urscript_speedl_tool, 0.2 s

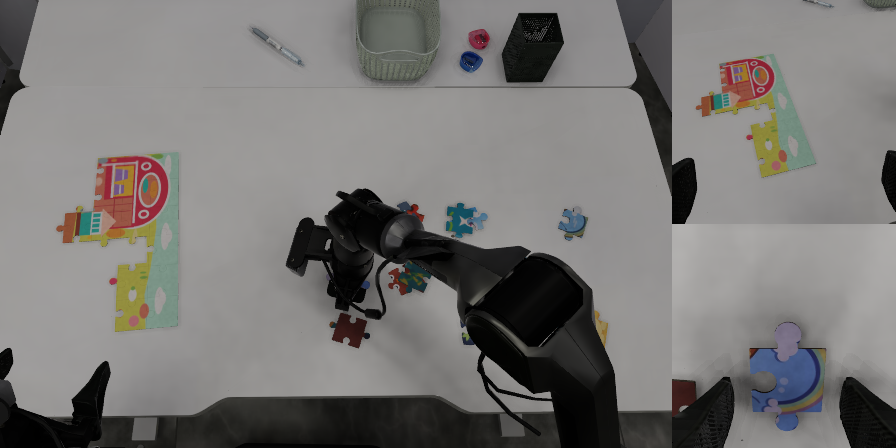R 36 844 302, 0 100 0, 24 0 97, 57. L -294 617 115, 9 53 84, 99 2 -12, 100. Camera 863, 2 91 42, 100 -2 0

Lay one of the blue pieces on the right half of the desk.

speedl(in_tool([0.001, 0.000, 0.030, 0.00, 0.00, 0.00]), a=5) # right
rq_move(110) # right
speedl(in_tool([0.000, 0.000, 0.000, 0.00, 0.00, 0.00]), a=5) # left
rq_move(0) # left
